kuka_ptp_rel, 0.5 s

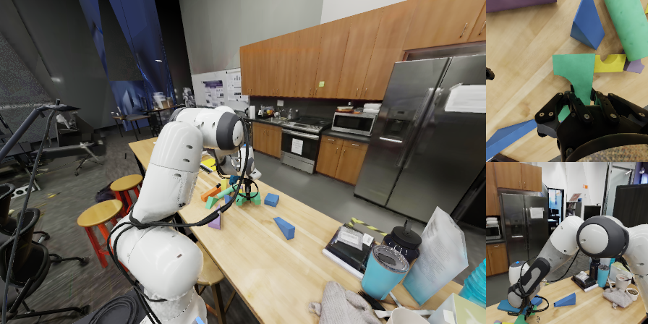R joints -1 32 9 -113 -10 147 77, 608 93 45, 2 0 -100, 88 47 2, 38. Camera -103 -315 688, 77 47 -44, 50 -86 -5

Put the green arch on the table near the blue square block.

PTP_REL {A1 0.18, A2 -0.59, A3 -0.12, A4 0.01, A5 0.58, A6 -0.64, A7 -0.26}
GRIP(0.0)
